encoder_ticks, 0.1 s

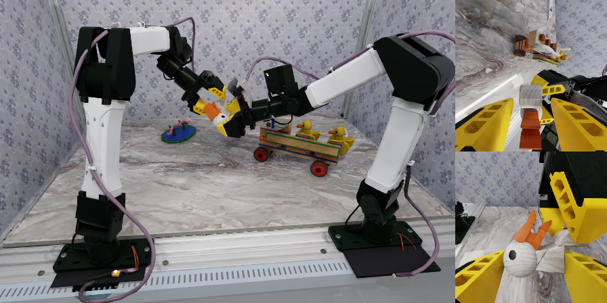R joints 35 87 49 16 -37 -20, 291 25 192, 26 91 -31, 97 -23 11, 76. L joints -21 111 107 -72 47 -11, 339 45 220, -11 -74 -66, -22 -63 74, 55. Camera -441 78 510, 86 -8 -50, -9 -100 0
2446,3041,2603,2227,1630,1815,76,1805,3315,3267,1224,2588,1925,55

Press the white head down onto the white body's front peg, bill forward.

2446,3041,2603,2227,1630,1815,35,1806,3317,3269,1230,2587,1922,54
